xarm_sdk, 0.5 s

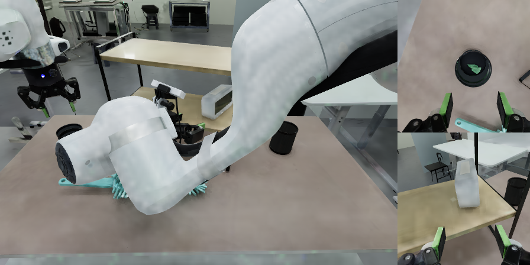R 430 -8 334, 77 -57 -30, -60 -80 0, 74. L 502 386 324, 19 10 -98, 49 -87 0, 65. Camera -74 -9 674, 80 -3 -60, -3 -100 2
right.set_servo_cartesian([429.6, -7.8, 334.2, -179.2, -72.7, -37.6])
right.set_gripper_position(724)
left.set_servo_cartesian([501.9, 386.3, 323.5, 179.9, -12.6, 29.4])
left.set_gripper_position(641)

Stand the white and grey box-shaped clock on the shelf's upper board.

right.set_servo_cartesian([462.9, -32.6, 330.7, -179.2, -77.4, -37.1])
right.set_gripper_position(727)
left.set_servo_cartesian([501.9, 386.2, 323.5, 179.8, -12.6, 29.3])
